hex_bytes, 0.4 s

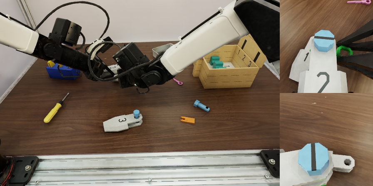R -59 393 550, -32 51 80, 94 6 34, 22. L -130 365 542, 66 64 40, 52 -1 -85, 49. Camera 454, -2 66 75, 100 3 0

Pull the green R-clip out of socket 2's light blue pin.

83D8277EC94760D6EECC77FE7F880280280880AF03
